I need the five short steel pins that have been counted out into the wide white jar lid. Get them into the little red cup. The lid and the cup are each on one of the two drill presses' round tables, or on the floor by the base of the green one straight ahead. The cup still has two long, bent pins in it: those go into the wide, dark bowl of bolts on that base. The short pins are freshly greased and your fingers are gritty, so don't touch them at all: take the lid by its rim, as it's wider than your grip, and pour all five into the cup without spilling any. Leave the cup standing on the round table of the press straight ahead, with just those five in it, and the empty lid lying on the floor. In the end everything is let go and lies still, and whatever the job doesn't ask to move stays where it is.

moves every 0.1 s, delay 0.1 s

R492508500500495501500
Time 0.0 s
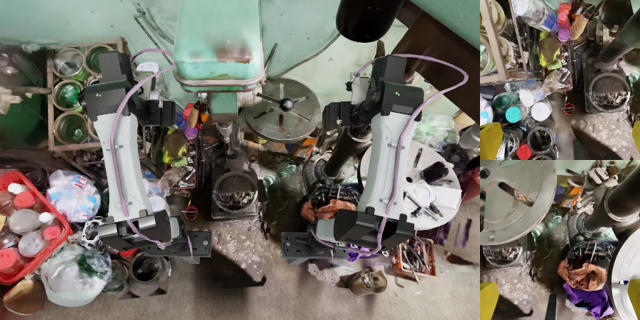C562 R577653360500589545600500500094 L442650363495585552600506500094

R483516499500491502500
R475525496499487503500
R467525494499484504500
R471518495501485503500
R470519495501485504500
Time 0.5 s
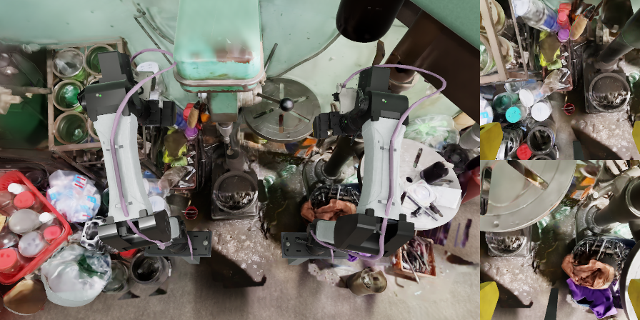C562 R571663358494592540599502510094 L442650363495585552600506500094

R469522495501485504500
R467526493501484505500
R466527493501483505500
R466526494502483505500
R466525495502483505500
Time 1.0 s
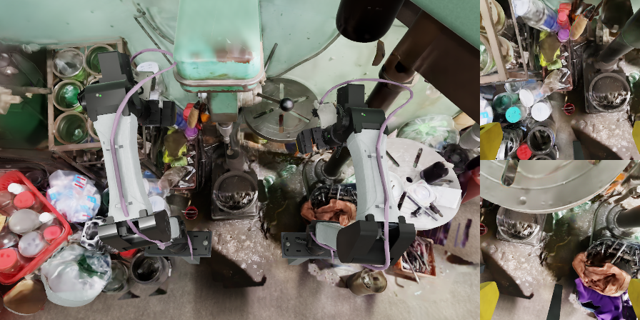C562 R561676354484593534596506527094 L442650363495585552600506500094

R466525495502484505500
R466526494502484505500
R466526494503484506500
R466526494503484506500
R466525495503484506500
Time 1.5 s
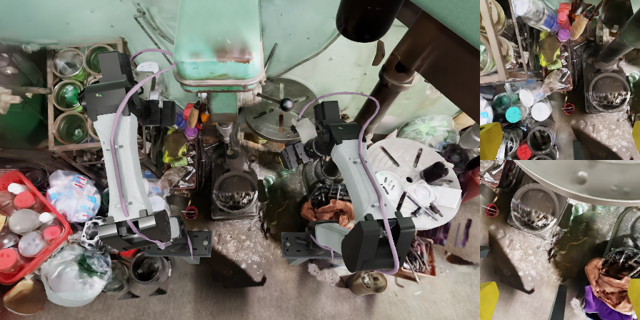C562 R550689351475593528589511545094 L442650363495585552600506500094

R466525495504484506500
R466526495504485506500
R465527495503485506500
R465526496503485506500
R465528496503485506500
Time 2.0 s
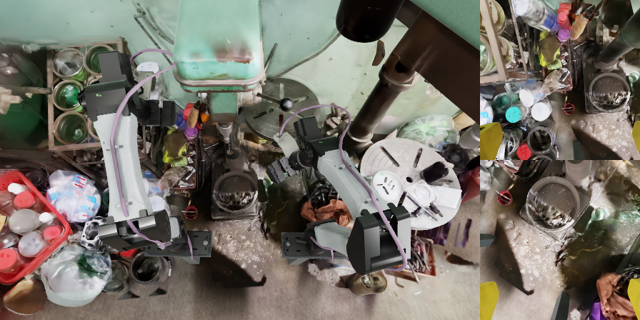C562 R539703348467592523578513561094 L442650363495585552600506500094

R466530495503485506500
R466529495503485506500
R465529497503486506500
R464529497504486506500
R465529497504486506500
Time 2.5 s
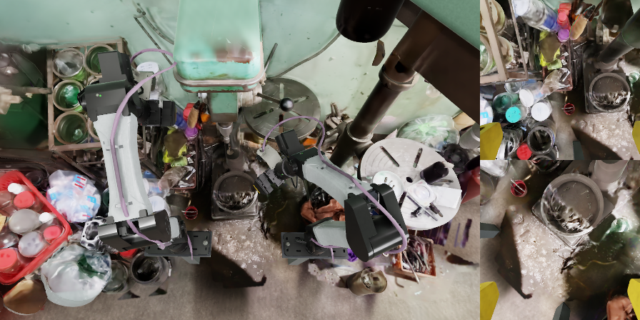C562 R528717345461591516566515574094 L442650363495585552600506500094

R465529497504487505500
R465529498504487505500
R464529497504487505500
R465530497504488505500
R465530497504488505500
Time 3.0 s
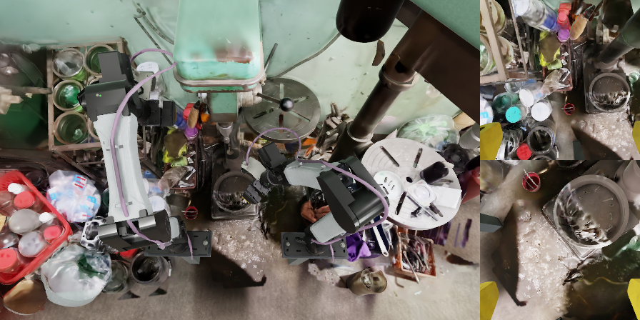C562 R517732342458590511553515583094 L442650363495585552600506500094

R466529497504489505500
R466529497504489504500
R465529498505490504500
R466528499505490503500
R463526503506491503500
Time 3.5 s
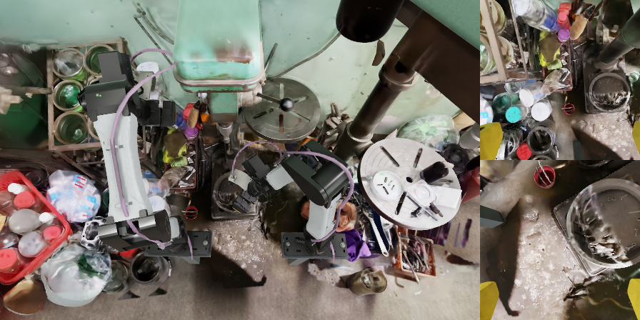C562 R507747338456590505541515590094 L442650363495585552600506500094

R460525507507492504500
R460526507507493503500
R462528505506493502500
R463529504506494502500
R464529504505494502500
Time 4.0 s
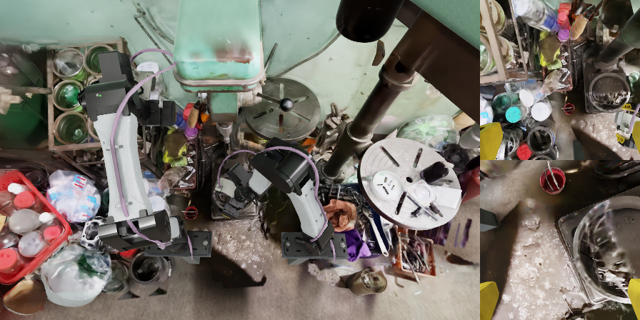C562 R495760339456590505530510595094 L442650363495585552600506500094

R465530503505494501500
R465531503505495501500
R466531503505495501500
R467532502505495501500
R468533502504494501500
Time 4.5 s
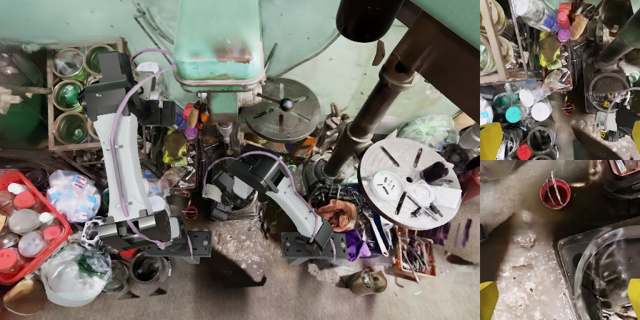C562 R481774340455589507522503598094 L442650363495585552600506500094

R468533501504494501500
R468534501503493502500
R469535500503492503500
R470535500502492503500
R473534500500491504500
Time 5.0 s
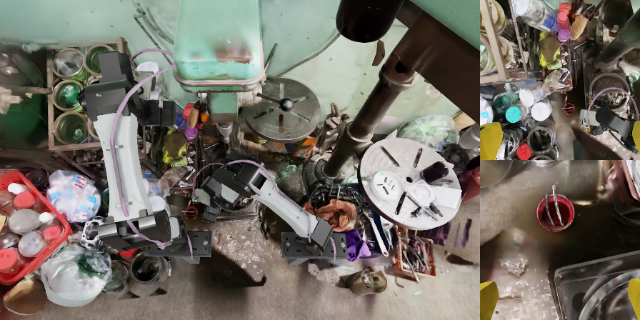C562 R469788343452587508515499599094 L442650363495585552600506500094

R475530499499490504500
R479525498498490504500
R484522496497491503500
R492516494497493501500
R496515495496495501500
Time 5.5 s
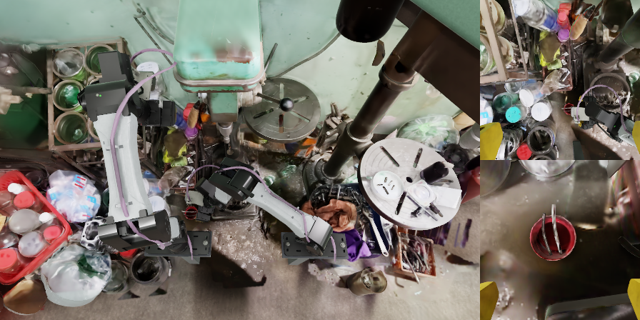C562 R460796345447584506508498600094 L442650363495585552600506500094

R498514497496496501500
R496514499496496501500
R497514499497497501500
R499513500497497501500
R500513500497497500500
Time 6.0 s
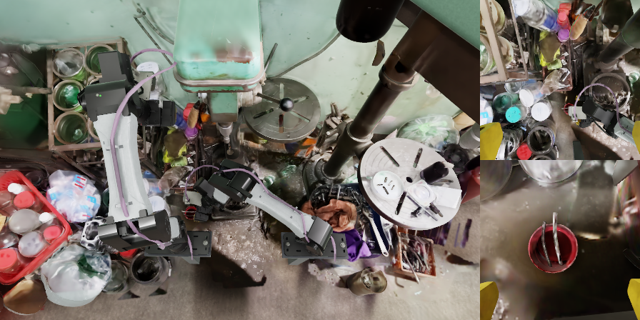C562 R457799346444583503504499600094 L442650363495585552600506500094

R499513500497497500500
R499511499497497500500
R501510497496498500500
R503509495496498500500
R505509495496498499500
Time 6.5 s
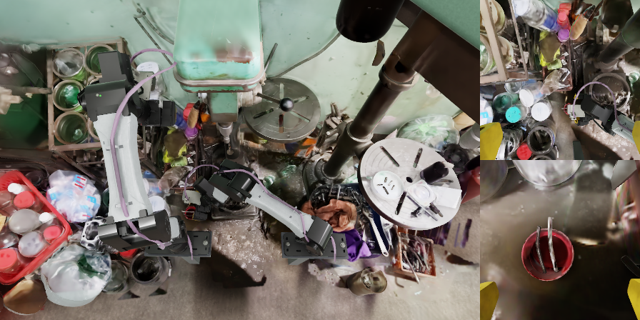C562 R456801348443582503503499600094 L442650363495585552600506500094

R504508495497498499500
R504507496497498499500
R503506496497499499500
R503504497
R501502498
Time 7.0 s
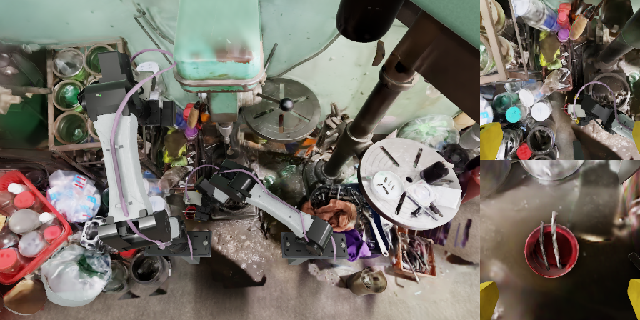C562 R457803346444583500502502600094 L442650363495585552600506500094

hold
hold
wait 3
R496510496
R492521492500501499500
R488531490
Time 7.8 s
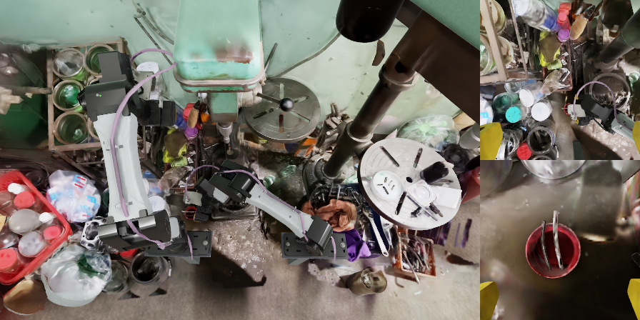C562 R456804347443582499502502600094 L442650363495585552600506500094

R488532488499501497500
R490524489
R490518494
R490514499
R490514501501501499500
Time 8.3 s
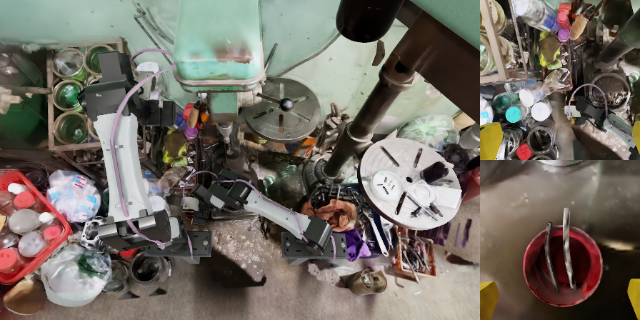C562 R452815344444583498501503600094 L442650363495585552600506500094

R495512499
R497511497
R497509496
R494508496501501499500
R493507496
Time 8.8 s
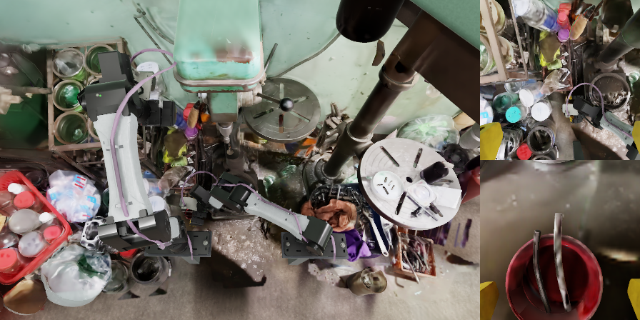C562 R449819345444583498501503600094 L442650363495585552600506500094

R493507497502501500500
R493507497
R495504498
R497502498
R498500498
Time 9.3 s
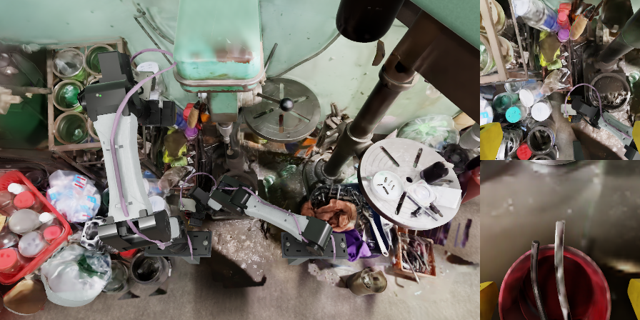C562 R448821345443582499501503600094 L442650363495585552600506500094

R497500498
R497500498
R497500498501501499494
R498500498501501500494
R499500499501500500488
R500500500500500500488
